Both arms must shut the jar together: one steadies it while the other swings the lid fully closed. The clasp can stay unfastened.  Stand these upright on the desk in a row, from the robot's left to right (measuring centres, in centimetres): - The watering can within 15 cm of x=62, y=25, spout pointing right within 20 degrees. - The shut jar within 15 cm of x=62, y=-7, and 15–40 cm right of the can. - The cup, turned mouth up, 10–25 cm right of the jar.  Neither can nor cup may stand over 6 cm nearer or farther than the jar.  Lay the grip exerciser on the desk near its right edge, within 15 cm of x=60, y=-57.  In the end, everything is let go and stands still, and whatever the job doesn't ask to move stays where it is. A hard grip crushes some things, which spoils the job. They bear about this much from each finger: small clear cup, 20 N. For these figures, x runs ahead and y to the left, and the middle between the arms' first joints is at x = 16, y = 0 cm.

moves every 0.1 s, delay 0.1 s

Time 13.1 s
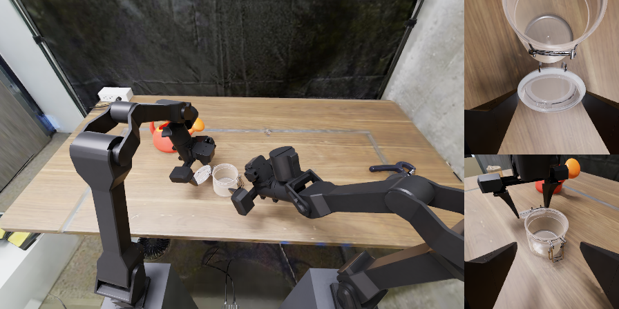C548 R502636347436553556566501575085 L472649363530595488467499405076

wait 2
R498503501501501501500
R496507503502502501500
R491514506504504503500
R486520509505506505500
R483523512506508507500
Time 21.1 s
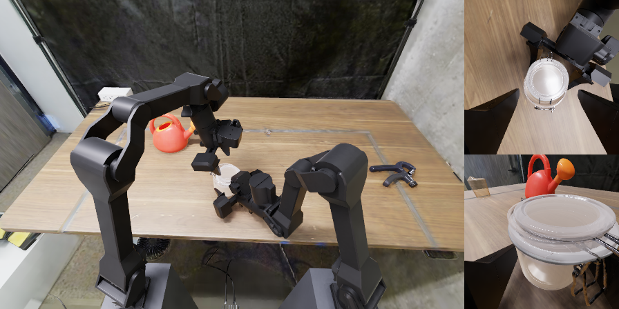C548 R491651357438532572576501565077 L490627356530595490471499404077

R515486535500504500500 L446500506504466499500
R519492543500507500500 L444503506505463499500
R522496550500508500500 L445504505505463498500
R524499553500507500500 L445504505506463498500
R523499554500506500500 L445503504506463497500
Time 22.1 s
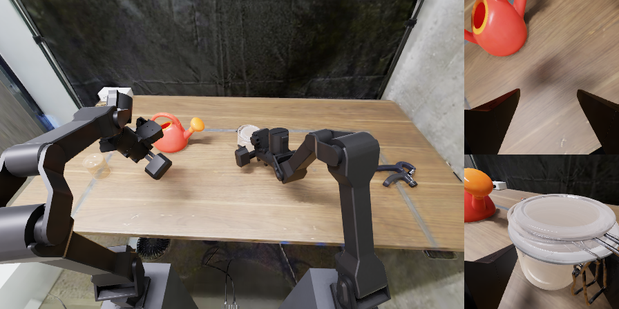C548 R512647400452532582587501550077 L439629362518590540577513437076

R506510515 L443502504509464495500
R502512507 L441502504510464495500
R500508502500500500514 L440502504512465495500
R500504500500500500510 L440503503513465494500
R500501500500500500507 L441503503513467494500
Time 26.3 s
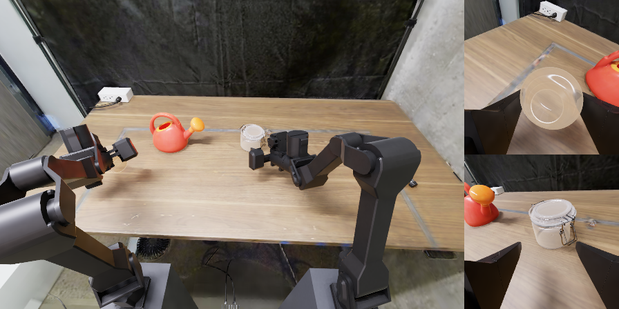C548 R522642388452535581588522542074 L402633372476556579588477543062

R496479478492505525500 L565485499516507481500
R496480477492504525500 L565485498514509479500
R497479477491504525500 L565485498513510478500
R497479477491503525500 L565485498511512477500
R497479477490502526500 L566485498509513476500
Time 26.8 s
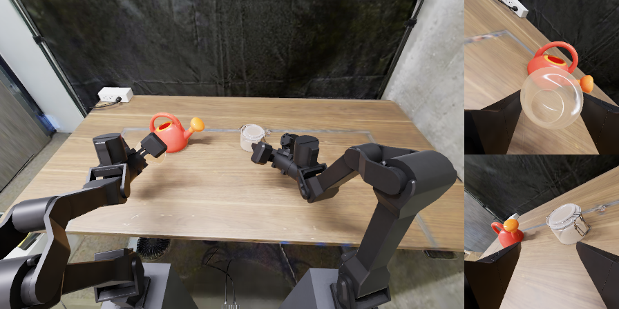C548 R520631377447523581573562530074 L434626371504538592576439522062

R497479477490501526500 L565484498507514475500
R497479477490500525500 L565484498506515475500
R497480477490500524500 L564484497504516475500
R497479477490499525500 L566484497502517474500
R496479477489498525500 L565484497500517474500
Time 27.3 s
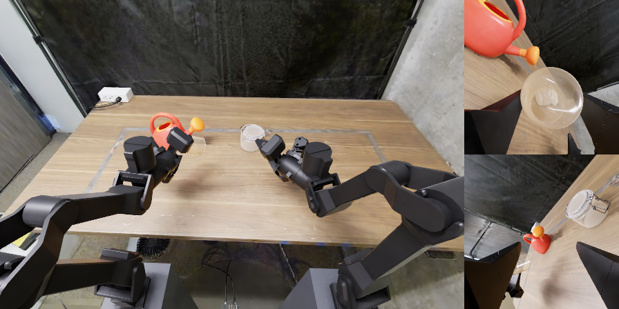C548 R518620367441512580543589518074 L463618370535521591550413501062

R496480477488497524500 L565483497499517475500
R497482481490498520500 L561484497497517476500
R498485483491498517500 L558485497496516477500
R499490489494498512500 L541489498496511484500
R499494493496499508500 L527492498497507490500
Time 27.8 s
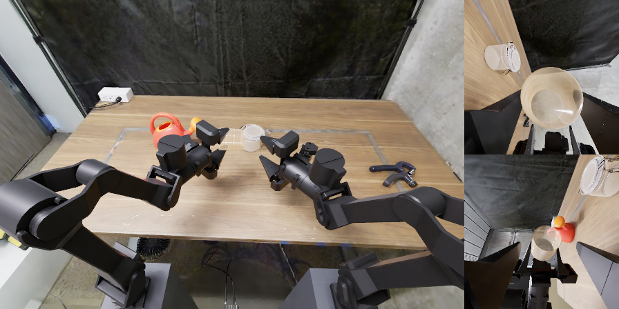C548 R516610356436501577504600501074 L497611368565502576505400498062

R499497497499499503500 L511497500499503496500
L504498500
hold
hold
hold
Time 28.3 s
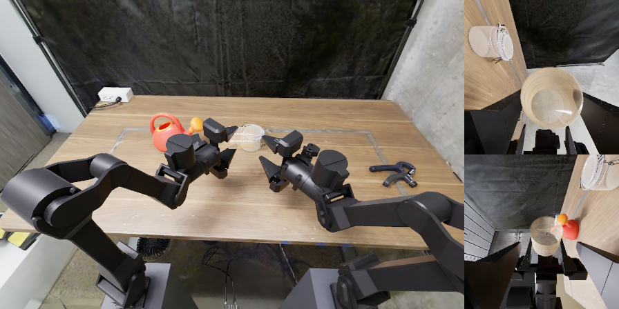C548 R516609355436500576499600499074 L502609368568499573499400500062

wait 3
R497500504
R493499507
R485499515500500501495
R480499521500500501495
R481498519500500500495
R485499515
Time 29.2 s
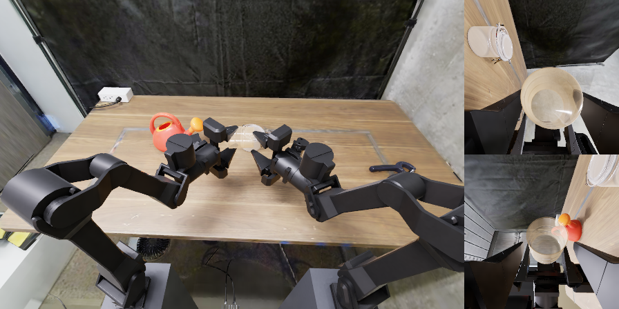C548 R510608361435499576499600500068 L502609368568499573499400500062

R490500512500501500495
R492499510
R496500505500500500495
R498500501500500500495
R500500500500500500495
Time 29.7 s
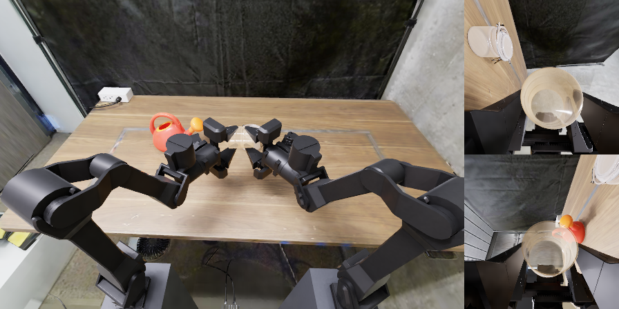C548 R506608366436500576499600499060 L502609368568499573499400500062

R500500500500500500495
R500500500500500500495
R500500500500500500495
R500500500500500500508
hold
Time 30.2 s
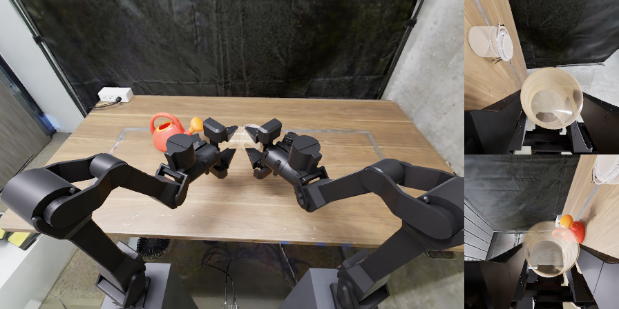C548 R506608366436500576499600500058 L502609368568499573499400500062

hold
hold
hold
L500500501500500500524
L500500500500500500524
L500500500500500500514
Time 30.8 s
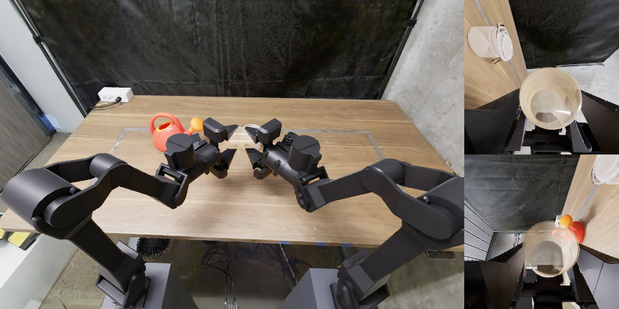C548 R506608366436500576499600499058 L502609368568499573499400499080

hold
hold
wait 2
L497501498
L494500497
R505500500 L481501489500499502500
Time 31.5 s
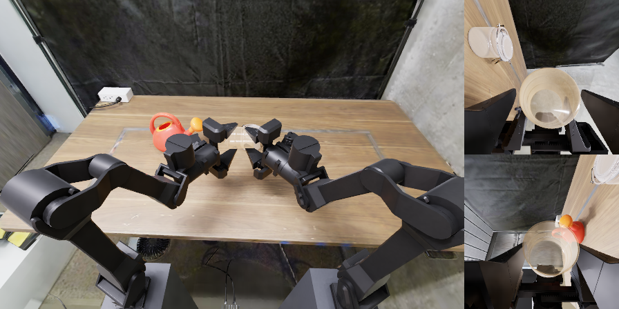C548 R506608366436500576499600499058 L501609368568499573499400499087

R510500500 L470501482501499503500
R525503502501502497500 L466501482504497510500
R536504505502503493500 L468498485506494516500
R540512512503507482500 L471496490509492526500
R538518517505510473500 L473495493510490532500
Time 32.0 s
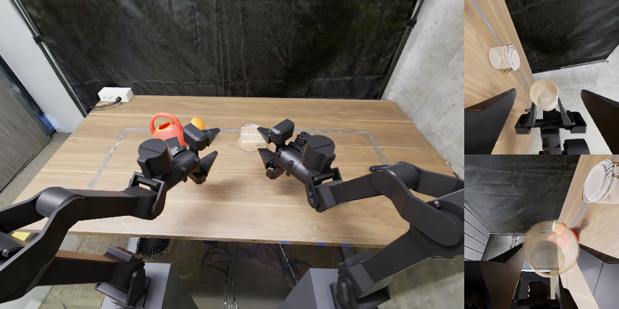C548 R517610368438503579506600501058 L487608361564505577516401493086

R536521523505510466500 L474493495510491536500
R536522527504510463500 L474494495509493537500
R535523531502507462500 L474493495507495538500
R534523533500504461500 L475493494506496539500
R534523535497501461500 L475492495505498539500
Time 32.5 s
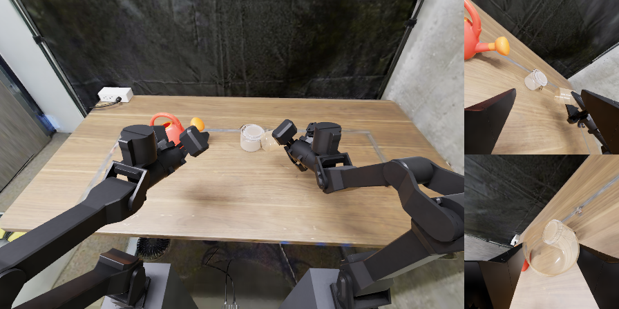C548 R535622380461531587562579500058 L474605358546526585571432482086

R533522536496499461500 L475493495503500539500
R533522539494496462500 L476493495502502538500
R532522542493494463500 L477494495500503536500
R528520539492492468500 L483496496499502526500
R525520535492492472500 L489498497499502517500
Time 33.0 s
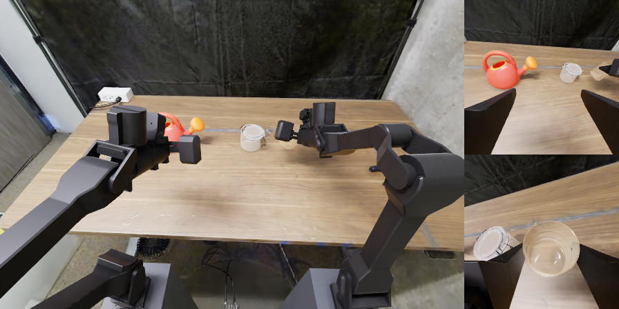C548 R553634398484558580597525501058 L462601356526545585596489476086

R517519524494494481500 L495499499500501507500
R511518516496496488500
R504516507498498495500
R501512503
R500508500500500500528
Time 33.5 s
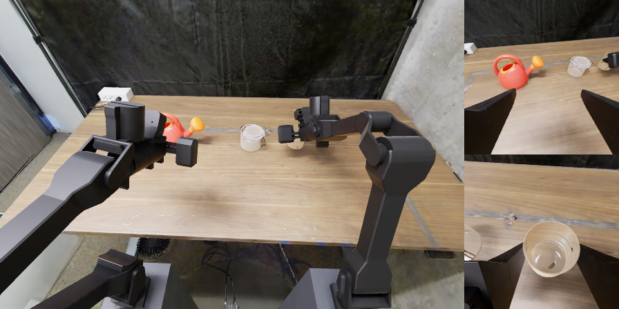C548 R559643407493568573600501508058 L459601355522548585597500475086

R500504500500500500529
R500501500500500500517
hold
hold
hold
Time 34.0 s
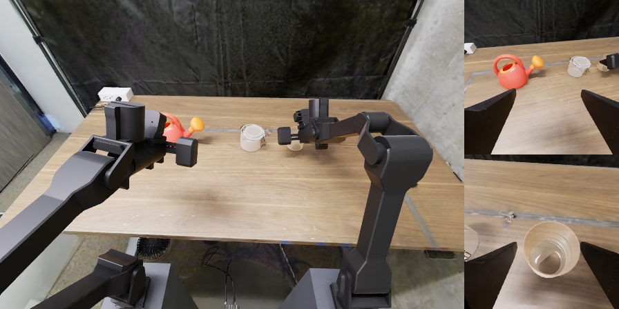C548 R559645407493568573600501508085 L459601355523548585597500475086

hold
R501496494
R501490489
R502476480
R503464474
R504457473
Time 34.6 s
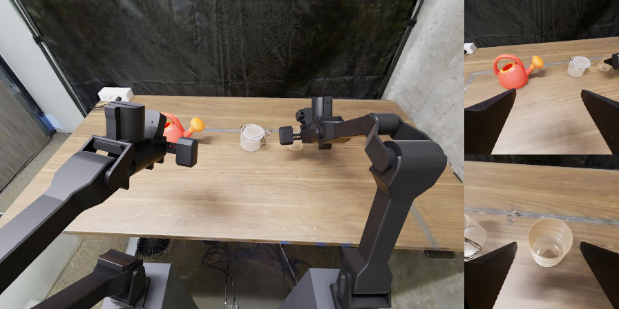C548 R560639401493568573600501508085 L459601355523548585597500475086

R503455475
R502466482
R501478489
R501491495
R500496499
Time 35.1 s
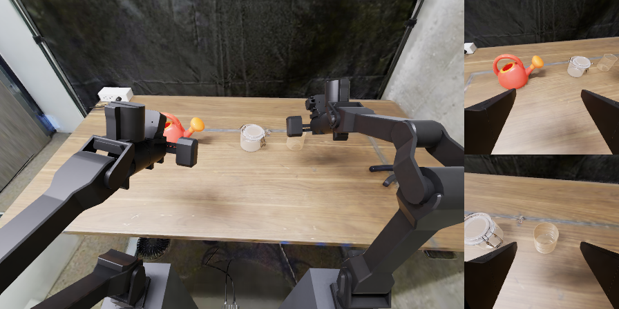C548 R561622392493568573600501508085 L459601355523548585597500475086

hold
hold
hold
hold
hold
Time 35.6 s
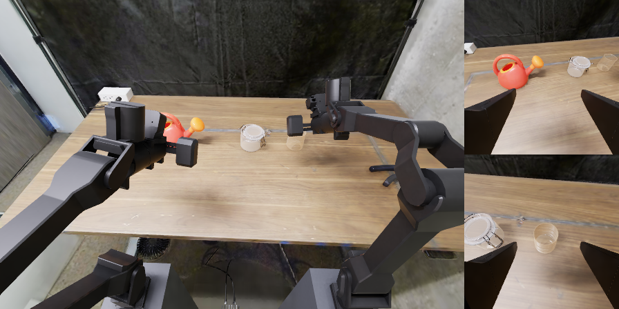C548 R561622392493568573600501508085 L459601355523548585597500475086

hold
hold
hold
hold
hold
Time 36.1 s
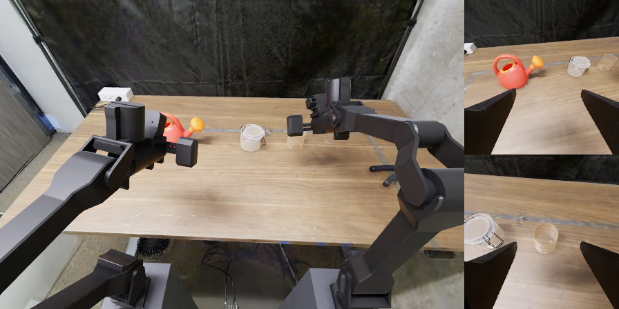C548 R561622392493568573600501508085 L459601355523548585597500475086

hold
hold
hold
hold
hold
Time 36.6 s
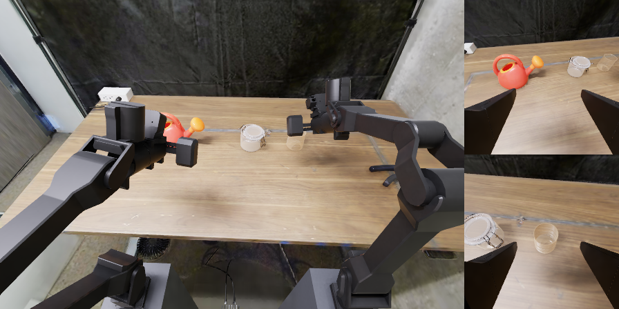C548 R561622392493568573600501508085 L459601355523548585597500475086

done
